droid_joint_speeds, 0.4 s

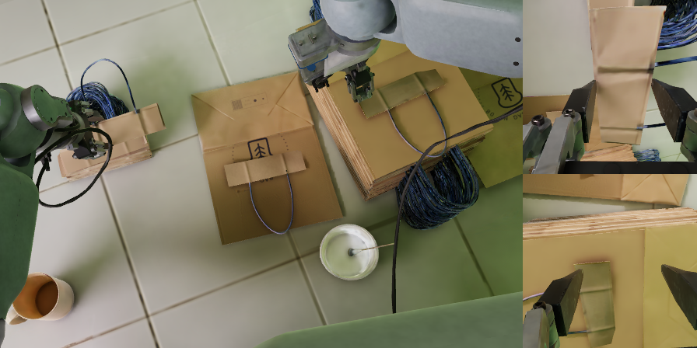R joints 17 59 -77 81 5 -38 -63, 505 -160 238, 5 -10 -99, 97 24 3, 68. L joints 45 -56 -11 -83 -142 -18 -72, 505 264 171, 24 -22 -95, 96 18 20, 47. Camera 109 51 1201, 26 -4 -96, -16 -99 0

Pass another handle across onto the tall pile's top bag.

[-0.11, 0.07, 0.18, -0.09, 0.10, 0.02, 0.18, 0.32, -0.23, -0.11, 0.26, 0.01, 0.02, -0.21, -0.06, 0.66]
